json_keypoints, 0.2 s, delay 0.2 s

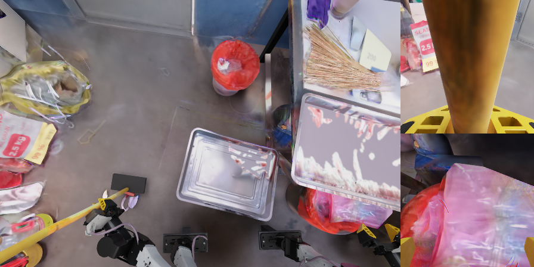R 105 -512 413, 84 -2 -54, -2 -100 1, 94. L 210 560 389, 72 67 -19, 69 -72 8, 22. Camera 306 201 1170, 22 -5 -97, -1 -100 5
{"right": {"points": [4.3, -510.0, 478.7, 106.1, -455.5, 412.9, 103.9, -569.4, 413.9]}, "left": {"points": [124.0, 479.1, 411.6, 224.5, 544.7, 390.7, 195.7, 574.5, 387.3]}}

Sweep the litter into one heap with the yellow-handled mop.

{"right": {"points": [4.4, -509.9, 478.8, 106.1, -455.4, 413.0, 104.0, -569.4, 414.0]}, "left": {"points": [154.5, 521.4, 413.1, 194.4, 632.9, 390.8, 175.0, 637.6, 388.7]}}
